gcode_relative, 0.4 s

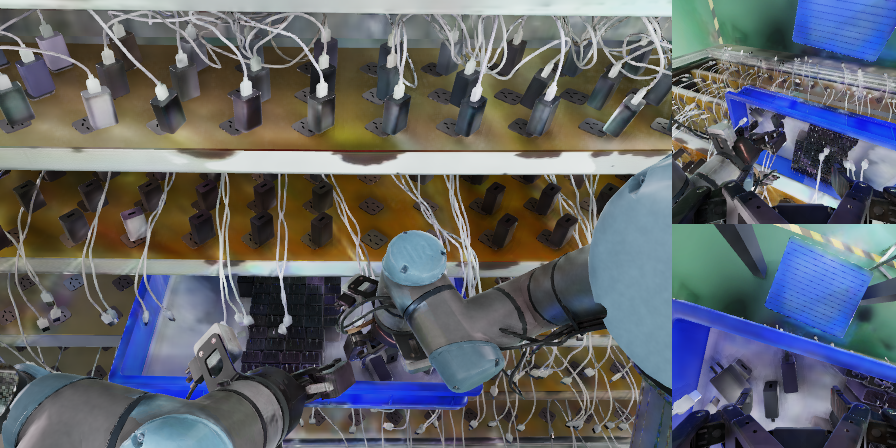R 362 -93 -119, 16 3 -99, -27 96 -1, 87. L 224 35 63, 66 -28 -70, 0 93 -38, 88. Camera -110 6 661, 71 -2 -70, -1 -100 1

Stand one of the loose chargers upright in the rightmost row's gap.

T1 G91 G1 X3.7 Y2.1 Z-18.9 A0.6 B-0.1 C0.1 S49.6
